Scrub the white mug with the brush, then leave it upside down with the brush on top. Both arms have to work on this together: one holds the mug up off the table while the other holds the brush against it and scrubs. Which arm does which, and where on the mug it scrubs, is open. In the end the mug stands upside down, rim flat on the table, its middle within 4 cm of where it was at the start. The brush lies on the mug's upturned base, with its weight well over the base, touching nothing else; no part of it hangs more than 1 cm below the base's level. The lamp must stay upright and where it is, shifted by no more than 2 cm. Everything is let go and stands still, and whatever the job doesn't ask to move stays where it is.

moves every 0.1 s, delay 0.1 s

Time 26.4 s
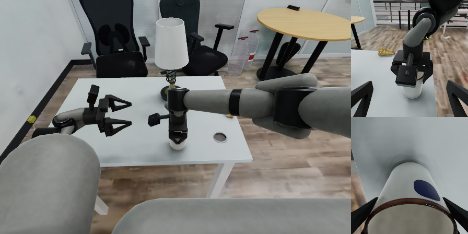C546 R498644354500600501501499600075e553555302 L459605350598508517517500401090e417585252

R502500499500500500460
hold
R500490499500500501490
R501481499500500502490
R503477500500501509490
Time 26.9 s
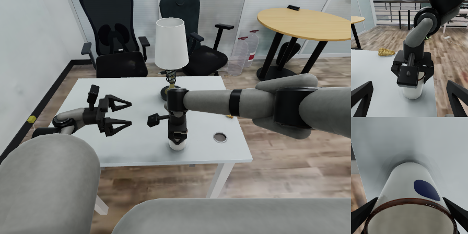C546 R497643353499600501499499600075e555555302 L459605350598508517517500401090e417585252

R506477503500501515490
R509481505501502518490 Le495491502
R511486503500502518490 Le494490502
R509489500499502520490
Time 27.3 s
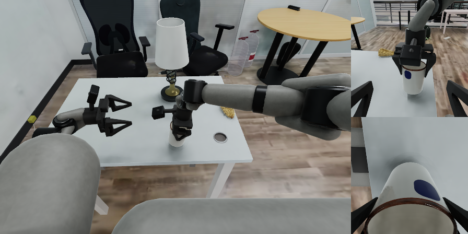C546 R498636353479598501499499600075e568554299 L459605350598508516516500401090e416584252

R508487501500502520490
R509486503501502520490
R508487501500501520490
R507486502500501520490
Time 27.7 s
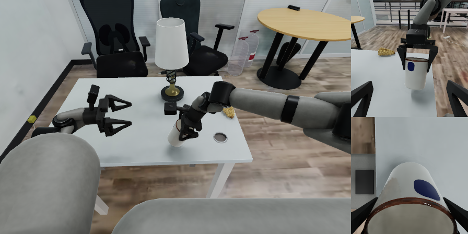C546 R501633351453588500500500600075e582559293 L459605350598509516516500401090e416583253

R507486502500501520490 Le495491502
R506484502501501520490 Le495490503
R507485502501501520490
R507485501500501520490 L500498501
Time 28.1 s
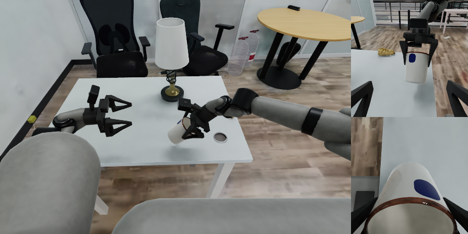C546 R503630351431573501501499600075e590563286 L459606350598508516516500401090e415581253

R507485501500501520490
R507486500499500520490 L508500500501501499500
R508486501500501520490 L516501500501502497500
R509486502500501520490 L527503499500504494500
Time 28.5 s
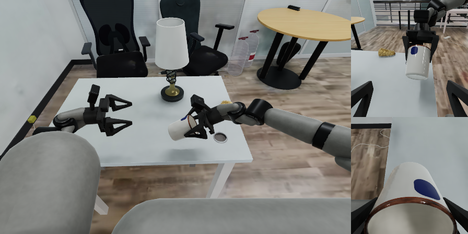C546 R505625350414551501501499600075e594569279 L460605350598507516516500401090e415581254

R508485501500500520490 L534505499500505493500
R508485501500500521490 L537505499501506492500
R507484502500500521490e494523488 L537504499502506492500
R505483502500500521490 L537503499501506492500e515508513
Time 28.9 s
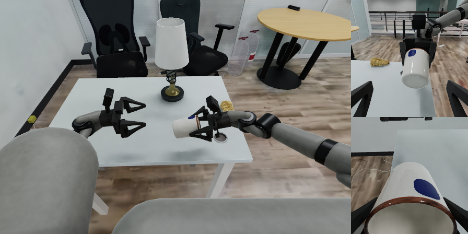C546 R509623350404526502502500600075e594576274 L472608350599498511511499401090e420586257

R503482501501500520490 L535503498501505493500e514506512
R501487500501500513490 L522500499501503496500
R503486503501501511490 L517499500501503496500
R504484505502501512490 L518501499501503496500
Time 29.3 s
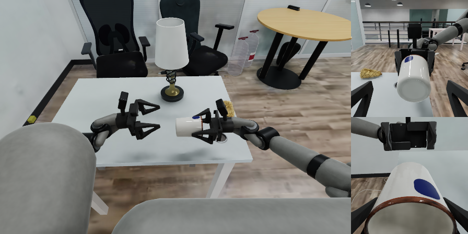C546 R510621348400506501502502600075e591584271 L483609350599490506506500400090e426590260

R504484506502501511490 L521502498501504496500
R502487503501500509490 L518501497500504497500
R503487504501500507490 L512500498500503498500
R503488505502500506490 L510500498e501496506
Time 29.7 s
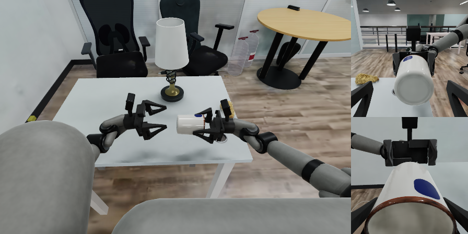C546 R511619348400494502502502600075e588587270 L489610350599486503503500400090e429592262

R503488505502501506490 L510501497501502499500e501495507
R503487505502501506490 L510500498500502498500
R504488504502500506490 L506499501
R504488504502500506490 L509499500500502498500
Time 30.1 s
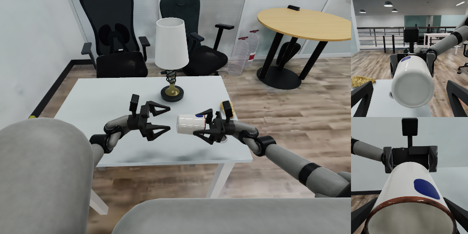C546 R512618348401488502501502600075e587589270 L492611349599485500501500400090e430591264

R503488505502501505490 L508499498
R503490505502501503490 L505499498
R502490505 L503499497
R503490505 L503498497
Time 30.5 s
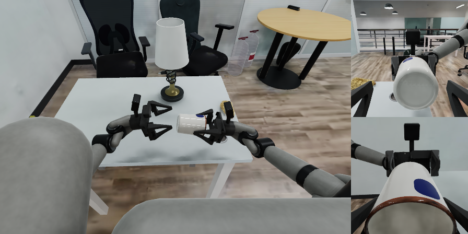C546 R512618348401485502502502600075e586590269 L493611350599483501501500400090e431592265

R503490505 L503499497
R502492504 L503499497
R500494502 L502498498
R500494502 L501498499
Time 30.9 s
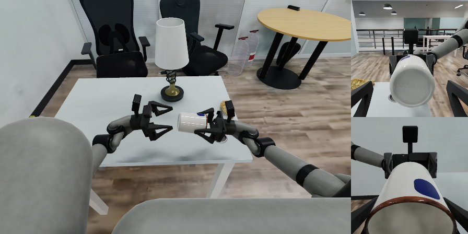C546 R512617349401484502502501600075e586590269 L494611349599483500500500400090e431592265

R500496502
R500497501
R500498500
hold
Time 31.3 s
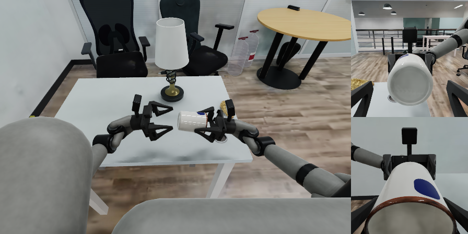C546 R513616349401483502502501600075e586590270 L494611349599483499499500400090e431592265

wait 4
L506502500
L511504500
L519505501
L521506502499499499500
L515503502
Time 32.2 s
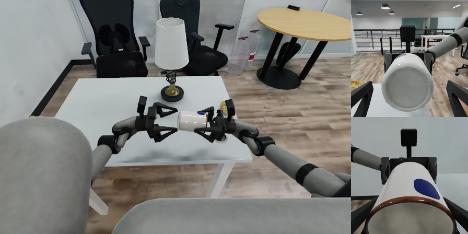C546 R512616349401483502502501600075e586590270 L499613348598483498498500400090e433593265

L512502502
L511502503
L513502502
L510501502e502497505
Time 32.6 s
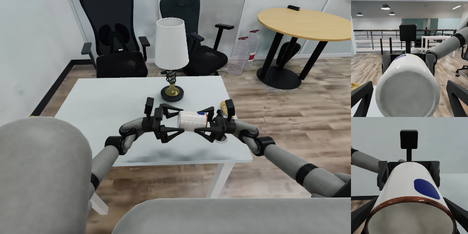C546 R512616349401483502502501600075e586590270 L504614348598482498498500400090e436594266

L506501503e500496505
L505500503
L503500504
L506501502
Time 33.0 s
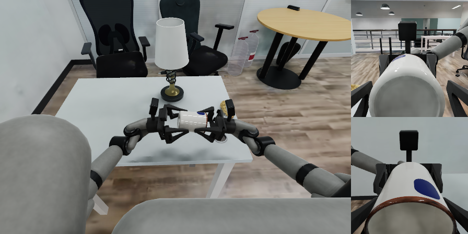C546 R512616349401483502502501600075e586590270 L507614348598482498498500400090e436594267

L507500502
L505500502500499500460
L501500503500499500460
L500501502500499500460
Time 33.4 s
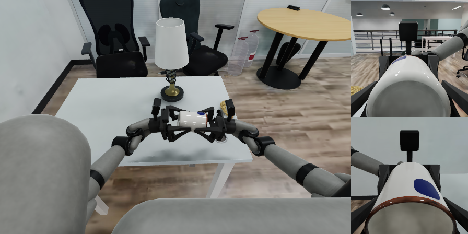C546 R512616349401483502502500600075e586590270 L509614348598482498498500400074e437594268

L500501501500499500460
L499501501500499500460
L499501501500499500460
hold
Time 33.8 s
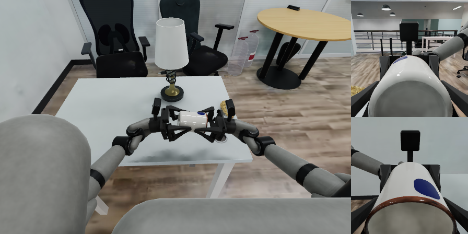C546 R513616349401483502502500600075e586590270 L509614349598481498498500400073e437594268

hold
hold
hold
L499499501
L499499502
L499499502
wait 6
R500498501500500500516
R500498501499500500516
R499498500500500500515
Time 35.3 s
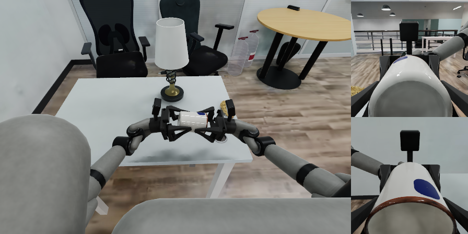C546 R513616349402483502502500600081e586590270 L509615349598483498498500400073e438594268

R500502497 L500493501
R501504497 L500492501
R501503497 L501494500
R500502497 L500496500
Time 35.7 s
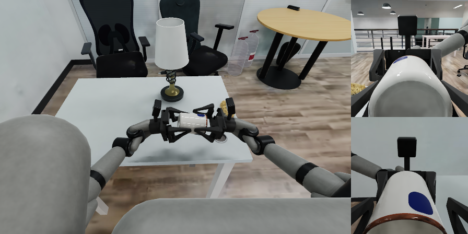C546 R512614350402482503503500600089e586590270 L509616348598482499499500400073e438594268

R512503498 L500498500
R522504499 L500497500
R534505503499502499500 L500498500
R540506505498503499500
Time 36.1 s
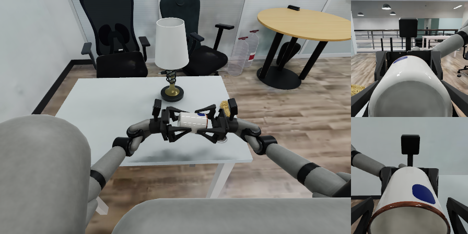C546 R516615349401483501501500600089e586589270 L510615348598482499499500400073e438594268

R531505503499503499500
R526505510496508496500
R525503518493513493500
R528503523492516491500 L504501502
